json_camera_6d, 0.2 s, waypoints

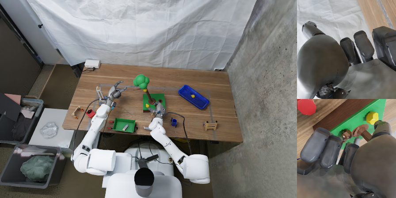R 29 62 1360, -52 -4 85, -77 45 -45, 48, tips -34 -138 236, -31 -196 238, -7 -141 131, 15 -145 126, 32 -145 125. L -192 -103 1340, 92 -34 18, -34 -51 79, 95, tips -60 109 237, -62 219 236, -17 134 146, 1 139 144, 16 149 121. Camera 1299, 2 -51 -86
{"right": {"position": [0.029, 0.062, 1.360], "rotation": [0.363, 0.893, 0.266, -0.773, 0.448, -0.449], "gripper": 0.048, "thumb": [-0.034, -0.138, 0.236], "index": [-0.031, -0.196, 0.238], "middle": [-0.007, -0.141, 0.131], "ring": [0.015, -0.145, 0.126], "little": [0.032, -0.145, 0.125]}, "left": {"position": [-0.192, -0.103, 1.340], "rotation": [0.175, 0.791, 0.586, -0.341, -0.510, 0.790], "gripper": 0.095, "thumb": [-0.060, 0.109, 0.237], "index": [-0.062, 0.219, 0.236], "middle": [-0.017, 0.134, 0.146], "ring": [0.001, 0.139, 0.144], "little": [0.016, 0.149, 0.121]}}

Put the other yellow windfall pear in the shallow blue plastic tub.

{"right": {"position": [0.019, 0.061, 1.362], "rotation": [0.369, 0.893, 0.256, -0.774, 0.448, -0.447], "gripper": 0.051, "thumb": [-0.034, -0.138, 0.236], "index": [-0.031, -0.195, 0.238], "middle": [-0.007, -0.141, 0.131], "ring": [0.015, -0.145, 0.126], "little": [0.032, -0.144, 0.125]}, "left": {"position": [-0.193, -0.103, 1.341], "rotation": [0.175, 0.791, 0.586, -0.340, -0.510, 0.790], "gripper": 0.095, "thumb": [-0.060, 0.109, 0.237], "index": [-0.062, 0.219, 0.236], "middle": [-0.017, 0.134, 0.146], "ring": [0.001, 0.139, 0.144], "little": [0.016, 0.149, 0.121]}}
